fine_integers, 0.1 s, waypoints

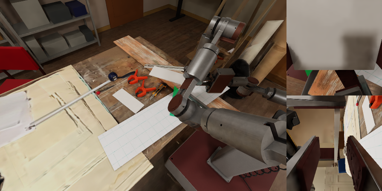R 419 38 188, 64 77 0, 0 0 -100, 26. L 446 68 190, 0 0 -100, 43 -90 0, 81. Camera 222 595 725, 46 -39 -79, -64 -76 0
41867,3788,18789,-15015,5437,-5492,2646,44559,6759,19015,30647,6858,19,8116

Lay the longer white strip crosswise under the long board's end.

41867,3788,18789,-15013,5469,-5451,2628,44640,6754,19109,30676,6839,53,6553
